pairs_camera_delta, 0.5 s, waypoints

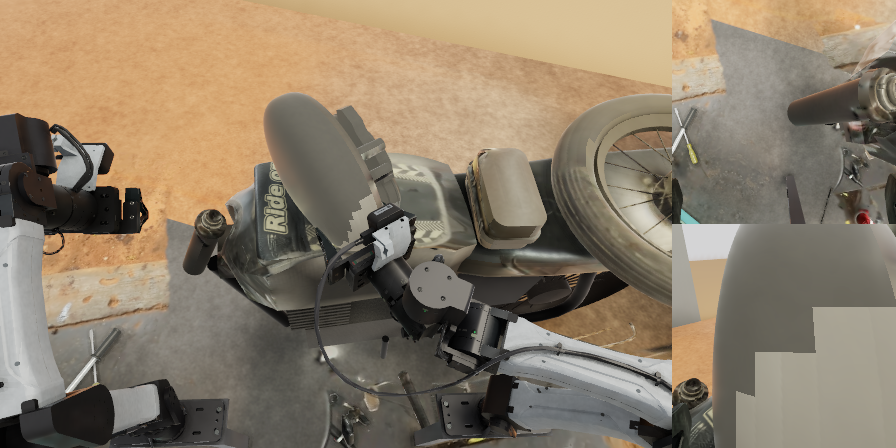R 20 -4 618, -53 -73 43, 85 -46 28, 98. L -361 -15 662, -1 5 100, 100 -2 1, 98. Camera 632, 1 -51 -86

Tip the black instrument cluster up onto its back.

R: position x=+1 y=-2 z=+0 rotation rx=+0.0 ry=-0.4 rz=+0.4 grip=-63 | L: position x=+0 y=+0 z=+0
